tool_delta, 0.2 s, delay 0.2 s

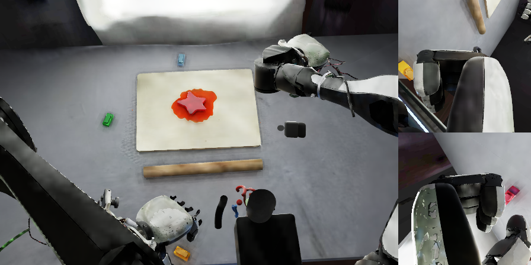R 222 968 666, -36 74 56, -84 1 -54, 52, tips 42 111 71, 43 34 78, 27 74 5, 42 71 -8, 54 69 -23. L -38 962 209, 22 95 -22, 50 8 86, 59, tips 0 -112 82, -1 -27 83, 20 -69 19, 39 -66 14, 58 -65 9. Camera 1013, 0 89 45, 100 0 0

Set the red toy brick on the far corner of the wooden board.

R516504517500500500498t500499500 L497503496498500501506t500500500i500499500
